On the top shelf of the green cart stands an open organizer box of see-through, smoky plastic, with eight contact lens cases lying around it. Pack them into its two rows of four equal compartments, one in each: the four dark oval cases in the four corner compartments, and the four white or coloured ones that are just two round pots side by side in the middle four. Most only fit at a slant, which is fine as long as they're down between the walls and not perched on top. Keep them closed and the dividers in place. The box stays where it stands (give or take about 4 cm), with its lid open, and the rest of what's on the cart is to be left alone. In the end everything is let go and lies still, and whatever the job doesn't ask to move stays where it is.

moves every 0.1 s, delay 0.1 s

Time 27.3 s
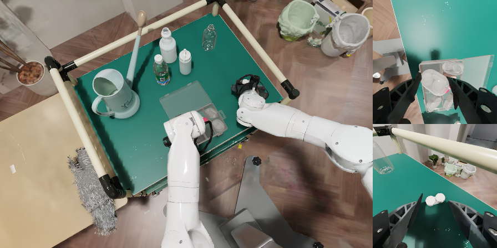C573 R565728368519565573596501474067e608650277 L499717301504599515458488590057e499654214

R502513507 L502516498
R501508504 L502512498e500496502
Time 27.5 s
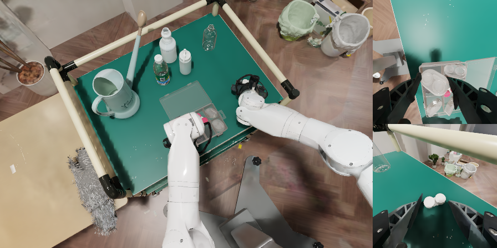C573 R566731370520565573596500474068e605652275 L499720301504599514458489590057e499655214

R501505501 L501508498e499494502
R498503499500500499460 L496503499499500501515
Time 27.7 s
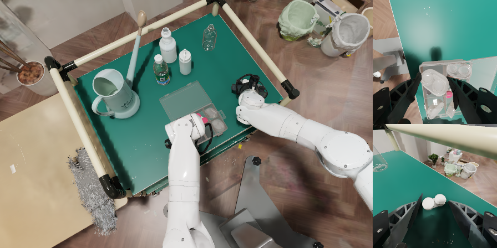C573 R567732371520565573596500473068e604654274 L500722301505599514458490590057e499655214

R497502499499500500460 L498501500499500500515
R497501498499500500460 L501501500499500500513
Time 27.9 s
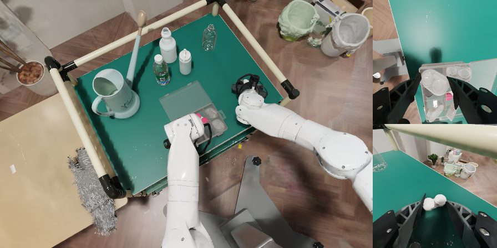C573 R567732371521565573596500473053e603654274 L499723301504599513458490590064e499654214

R498501498500500500460
R498496498500499500460 L501495499
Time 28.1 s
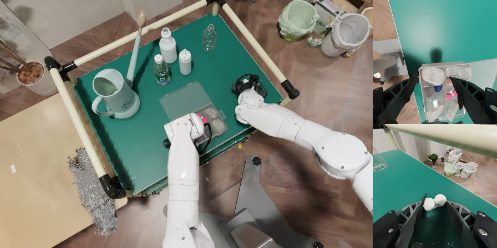C573 R567733371521565573596500473052e603654274 L499723301504599513458490590071e499654215

R498492498500499500460 L500490499e493492499
R497478498496502503490 L499483499e491489498
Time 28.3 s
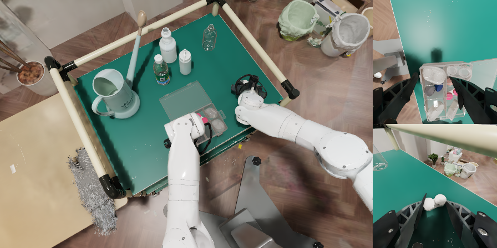C573 R567732371520566573596500473051e604653274 L500722300505599512458491590071e499653215

R494467495492504506490 L496479499
R481457484489505510490 L492469492502509506500
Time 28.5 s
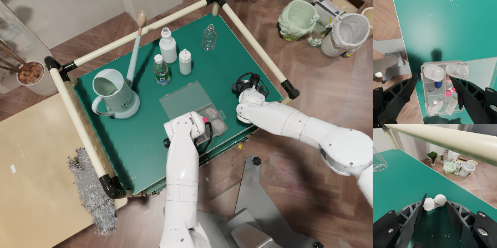C573 R567728369521569569596500471051e606650276 L500718300504599512458491590071e497651214

R471456471487506511490 L486461485503517511500
R460462462486506512490 L472465471503522514505
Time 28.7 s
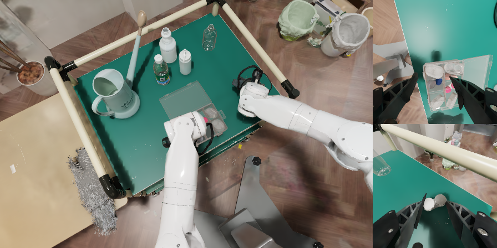C573 R563720365519577561594504466051e609644279 L498711298500599513466487593071e493649211

R459471459486506512490e495491500 L463474461503524516505
R457481455486506512490e491498498 L459488457503522515508e461484449
